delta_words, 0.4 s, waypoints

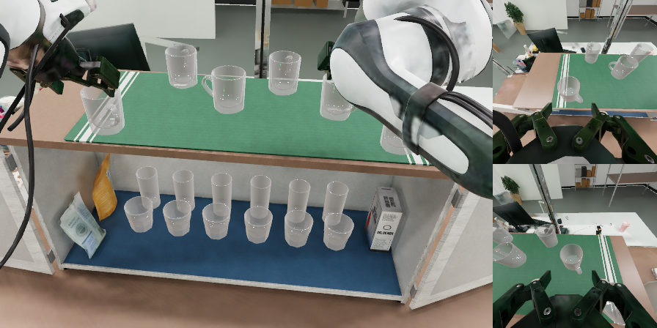R 210 323 698, 2 75 66, 100 0 -3, 88. L -268 324 621, 8 76 64, 100 -3 -8, 87. Camera 903, 1 61 79, 100 -2 0

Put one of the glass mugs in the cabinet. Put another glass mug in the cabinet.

R left 3 up 15 away 9 tipaway 1 open 1 L left 10 up 16 away 15 tipaway 2 tipleft 2 open 1
